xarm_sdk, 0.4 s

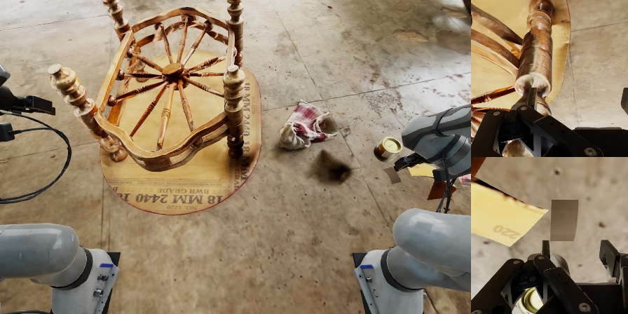R 344 -606 87, 14 4 -99, -27 96 0, 55. L 348 533 381, 46 0 -89, -2 100 -1, 88. Camera -108 -8 906, 51 1 -86, 1 -100 -1
right.set_servo_cartesian([343.9, -606.4, 87.1, 179.8, 8.2, -164.3])
right.set_gripper_position(537)
left.set_servo_cartesian([347.9, 533.1, 381.5, -179.5, 27.7, -178.6])
left.set_gripper_position(850)

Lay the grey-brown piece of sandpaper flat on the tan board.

right.set_servo_cartesian([353.5, -601.1, 80.0, 180.0, 1.6, -164.2])
right.set_gripper_position(539)
